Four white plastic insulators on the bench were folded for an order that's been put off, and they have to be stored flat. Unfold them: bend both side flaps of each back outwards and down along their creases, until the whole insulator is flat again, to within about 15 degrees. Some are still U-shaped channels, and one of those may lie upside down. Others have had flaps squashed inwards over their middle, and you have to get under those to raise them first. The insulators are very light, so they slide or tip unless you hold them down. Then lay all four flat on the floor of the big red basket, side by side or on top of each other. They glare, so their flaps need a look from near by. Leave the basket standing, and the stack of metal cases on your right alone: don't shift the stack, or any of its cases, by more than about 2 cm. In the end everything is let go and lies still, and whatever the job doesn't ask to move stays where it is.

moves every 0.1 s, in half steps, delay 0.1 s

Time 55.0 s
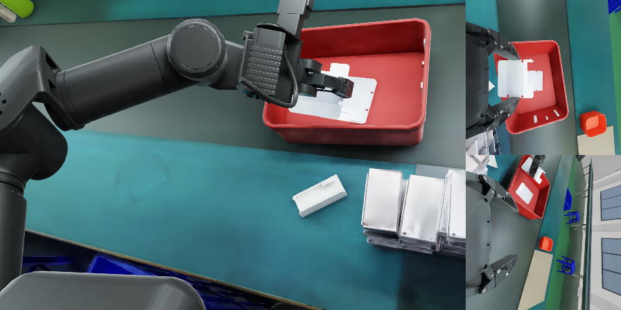C559 R544662331489559580599501513108e531651210 L467683351512595530594499465099e387594304

L526554538
L518568523
L511574518
L506546511
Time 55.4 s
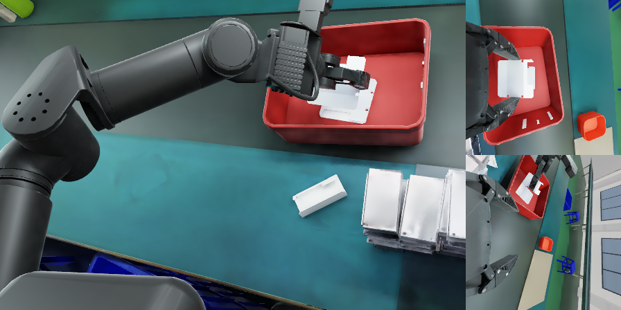C559 R544662331489559580599501513108e531651210 L472694358513594531594499465099e396598303

L501540504
L503544506
L500548500
L500540500e513530490
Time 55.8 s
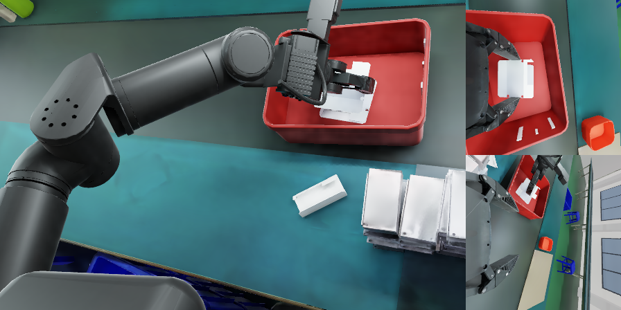C559 R544662331489559580599501513108e531651210 L472702359512594531594499465099e401603302

L500532502e511528490
L506526497
L506520499
L504516499
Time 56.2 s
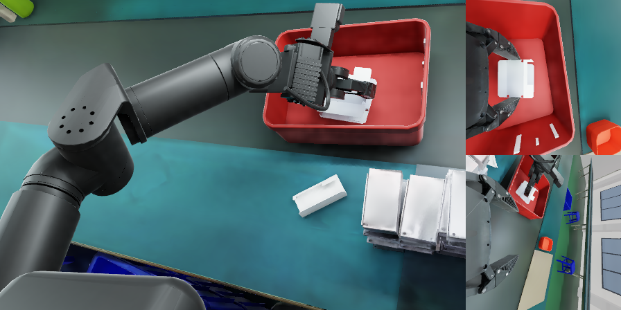C559 R544662331489559580599501513108e531651210 L472707360512594531594499466099e404606300

L500516498
L500514498
L502514498
L502514498
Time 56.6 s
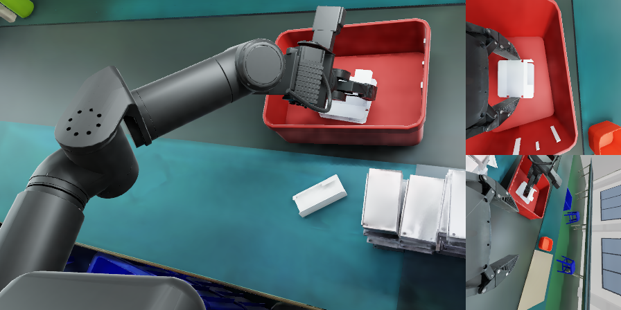C559 R544662331489559580599501513108e531651210 L472709360512594531594500466099e405607300

L502512498
L502506500502500500514
L502502500502500500510e495512497
L500504498500500500509e497512496
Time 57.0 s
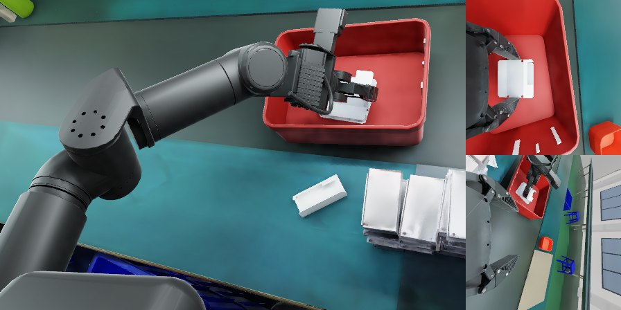C559 R544662331489559580599501513108e531651210 L472710360512594533594501465104e406608299

L501504496498500500505
hold
hold
hold
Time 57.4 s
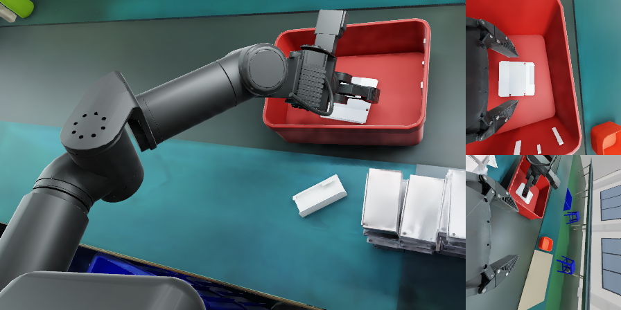C559 R544662331489559580599501513108e531651210 L472711359511594532594500465108e406609299

hold
hold
hold
hold
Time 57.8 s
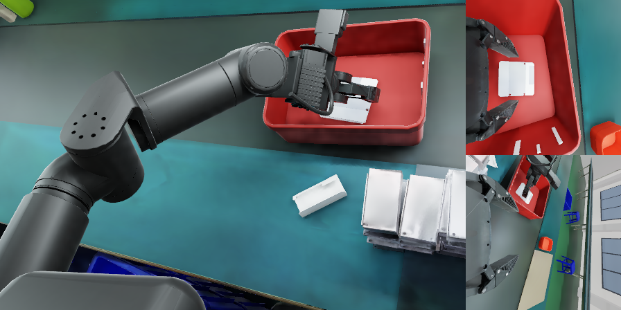C559 R544662331489559580599501513108e531651210 L472711359512594532594500465108e404608299

hold
L499478496500502500500
L499454494500504500500
L496416490500508498485
L493390483500512498485
L482390466498518500471
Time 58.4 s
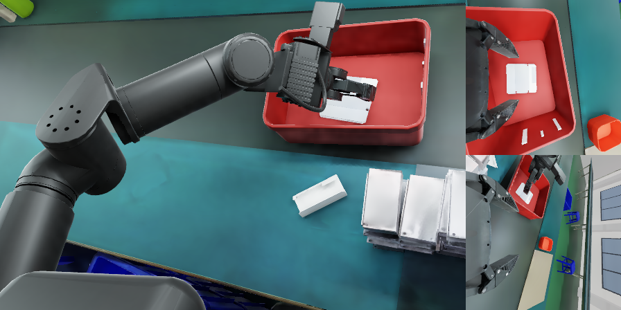C559 R544662331489559580599501513108e531651210 L471700357512594530592501461103e398604302

L474400450494520501478
L468432442492518503466
L467458445492516503476
L466474441493518505484
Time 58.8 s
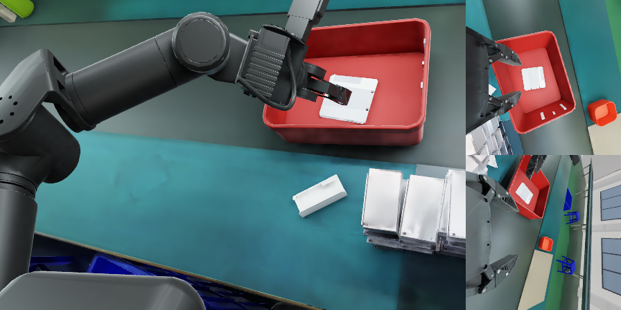C559 R544662331489559580599501513108e531651210 L465683344514596523586500448062e385595304

L476482465496510503495
L478488461494510503479
L467492447491514506479
L462492439491516508484
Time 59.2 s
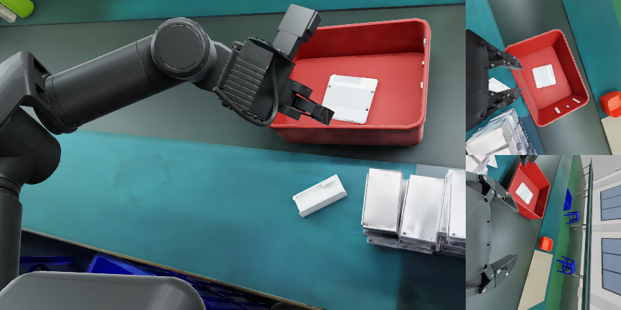C559 R544662331489559580599501513108e531651210 L459680335513598517580500441043e379593304

L475496459495510505494
L475502459495512505480
L465504445493516507481
L462506437491518508486
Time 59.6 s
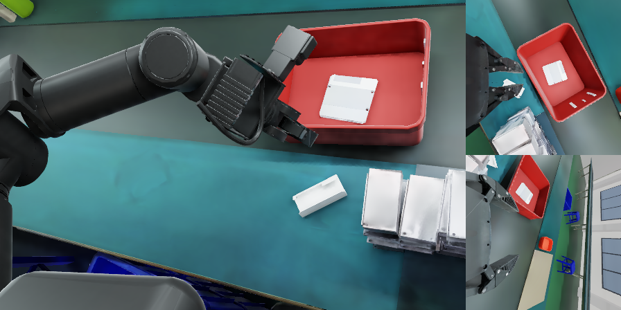C559 R544662331489559580599501513108e531651210 L454680326510599512575500434028e375592303

L475504459495512505495
L476514461495514505488
L470526450493522507489
L469530446493524507493
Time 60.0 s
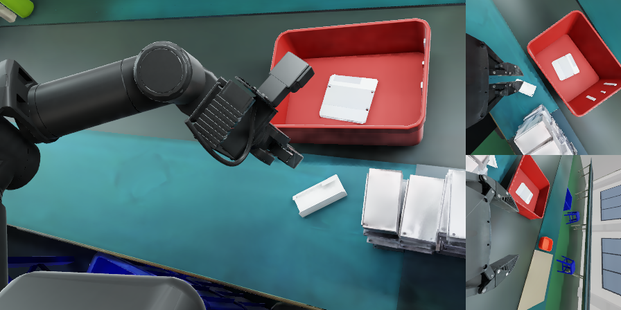C559 R544662331489559580599501513108e531651210 L448683315506600506565500424010e372593302

L472540450495526507500
L475544457495526507500
L479542459495522505500
L490524475496512503500
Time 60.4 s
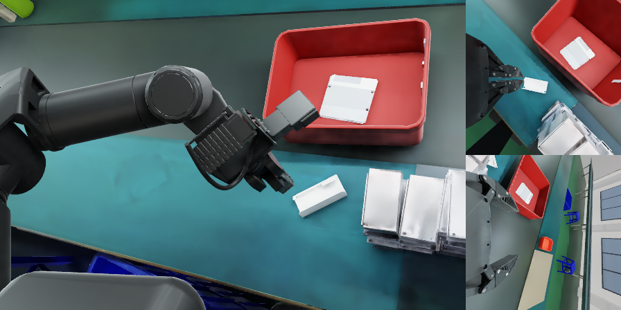C559 R544662331489559580599501513108e531651210 L443691307503600503551501414008e372595302

L491522481496510503492e506502501
L494524485498512502492
L492522487498512502500
L494520487498510502500
